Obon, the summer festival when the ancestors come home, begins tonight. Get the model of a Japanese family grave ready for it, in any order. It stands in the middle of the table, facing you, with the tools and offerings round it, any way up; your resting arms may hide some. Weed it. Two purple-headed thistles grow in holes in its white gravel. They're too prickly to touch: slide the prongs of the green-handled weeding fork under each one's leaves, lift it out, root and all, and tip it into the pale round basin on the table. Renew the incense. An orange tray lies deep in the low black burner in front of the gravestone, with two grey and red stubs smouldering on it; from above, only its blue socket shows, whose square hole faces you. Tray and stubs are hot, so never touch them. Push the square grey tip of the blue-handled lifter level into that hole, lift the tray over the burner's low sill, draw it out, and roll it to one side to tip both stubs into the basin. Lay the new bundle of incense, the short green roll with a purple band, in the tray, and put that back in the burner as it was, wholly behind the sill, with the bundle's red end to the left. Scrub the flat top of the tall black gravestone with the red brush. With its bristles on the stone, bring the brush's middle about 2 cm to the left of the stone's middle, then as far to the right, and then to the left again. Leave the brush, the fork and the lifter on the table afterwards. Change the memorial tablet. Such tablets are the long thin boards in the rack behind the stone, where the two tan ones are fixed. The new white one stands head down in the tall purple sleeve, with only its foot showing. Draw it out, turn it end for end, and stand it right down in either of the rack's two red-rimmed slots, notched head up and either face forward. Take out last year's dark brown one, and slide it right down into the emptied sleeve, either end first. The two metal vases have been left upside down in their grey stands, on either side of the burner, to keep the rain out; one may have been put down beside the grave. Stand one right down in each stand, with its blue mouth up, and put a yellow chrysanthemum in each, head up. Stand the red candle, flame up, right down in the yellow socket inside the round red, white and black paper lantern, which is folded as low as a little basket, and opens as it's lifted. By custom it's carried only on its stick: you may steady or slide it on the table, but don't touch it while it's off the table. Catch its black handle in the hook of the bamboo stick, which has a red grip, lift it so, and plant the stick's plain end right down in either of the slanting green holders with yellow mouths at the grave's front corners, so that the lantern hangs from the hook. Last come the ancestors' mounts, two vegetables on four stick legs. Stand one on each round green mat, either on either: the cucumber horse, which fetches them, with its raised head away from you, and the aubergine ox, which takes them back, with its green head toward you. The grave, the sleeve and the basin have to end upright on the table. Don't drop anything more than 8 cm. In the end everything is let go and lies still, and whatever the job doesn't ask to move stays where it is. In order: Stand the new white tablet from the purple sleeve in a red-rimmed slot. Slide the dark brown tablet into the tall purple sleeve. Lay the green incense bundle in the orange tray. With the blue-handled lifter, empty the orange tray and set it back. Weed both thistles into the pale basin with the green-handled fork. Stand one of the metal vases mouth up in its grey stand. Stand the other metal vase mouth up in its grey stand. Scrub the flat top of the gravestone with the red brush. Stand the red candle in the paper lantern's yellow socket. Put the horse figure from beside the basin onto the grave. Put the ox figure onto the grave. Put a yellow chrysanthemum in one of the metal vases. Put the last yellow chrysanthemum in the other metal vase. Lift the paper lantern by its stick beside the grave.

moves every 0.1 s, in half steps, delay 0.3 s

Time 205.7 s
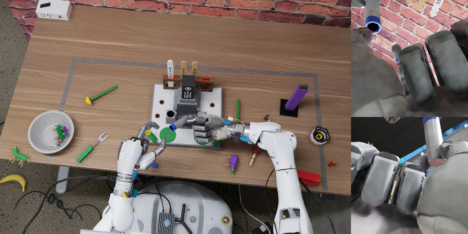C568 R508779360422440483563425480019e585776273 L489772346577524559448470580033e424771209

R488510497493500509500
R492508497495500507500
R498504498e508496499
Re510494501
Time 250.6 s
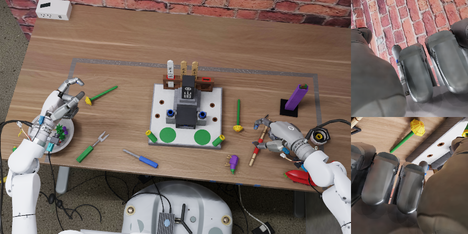C568 R574805356437577508486499401045e618745231 L427758378595483528480536591034e402774239

R544516472498502496506
R551514465500502496506
R568520459498504496500
R544516472
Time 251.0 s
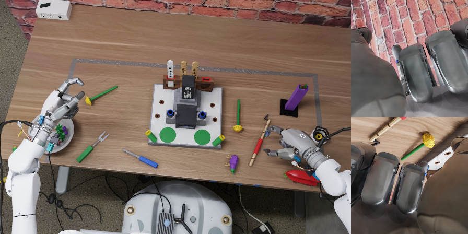C568 R586808349439579509484499401049e618744226 L427758378595483528480536591034e402774239

R544516474498504496500
R551516467500502496500
R564522460499504494500
R544516474
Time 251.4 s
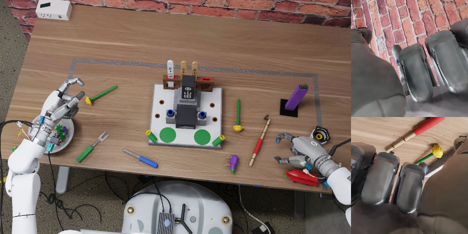C568 R595810344441580510483499402050e617744222 L427758378595483528480536591034e402774239

R542516474498502498506
R551520467498502496506
R567526462497504494500
R540516476
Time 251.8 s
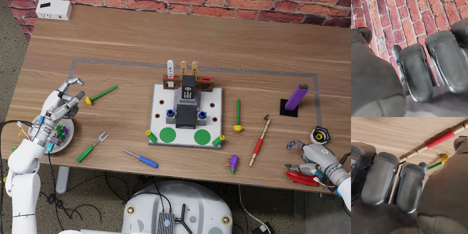C568 R603813339443581510482499402052e617744220 L427758378595483528480536591034e402774239

R540518476500504498500
R548524471500504496500
R559530466499504494500
R540518478
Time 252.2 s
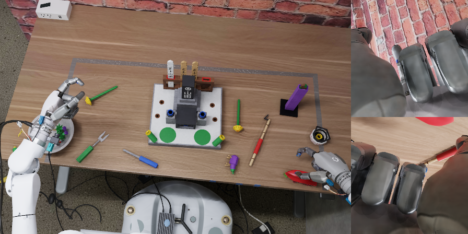C568 R613816333445583511480499402055e616744220 L427758378595483528480536591034e402774239

R531518483500502498500
R529520483
R527520485498502498500
R523514490498502496500
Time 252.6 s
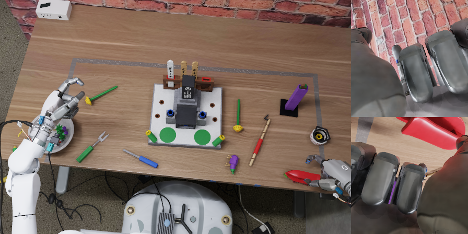C568 R622821328448585512478500402055e616745220 L427758378595483528480536591034e402774239

R515510493
R513510493
R511508493500502498500
R511508493
